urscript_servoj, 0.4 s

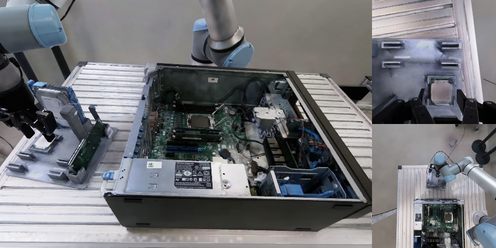R joints 28 -61 96 -124 -90 -232, 410 -488 48, 0 0 -100, -18 -98 0, 58. Camera 760 -116 476, -69 5 -72, 2 100 6
servoj([0.4874, -1.0641, 1.6743, -2.1627, -1.5784, -4.0487])
rq_move(86)

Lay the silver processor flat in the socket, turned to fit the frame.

servoj([0.4843, -1.0478, 1.6842, -2.1889, -1.5786, -4.0614])
rq_move(85)
